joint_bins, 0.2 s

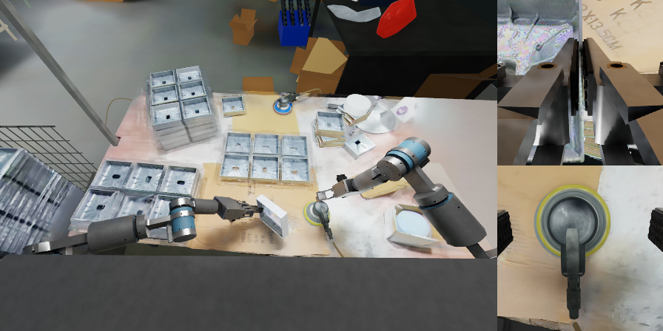R joints 131 -56 -128 -98 44 96 26, 418 -302 154, 26 4 -96, 18 -98 0, 91. L joints -102 -76 164 -90 -10 36 146, 393 -35 95, 27 -65 -71, 71 64 -31, 3. Torso joints 148. Base. Camera 56 0 905, 56 1 -83, 1 -100 0

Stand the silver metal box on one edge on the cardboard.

128 128 128 128 128 128 128 255 137 128 125 132 160 127 136 0 128 128 128 128
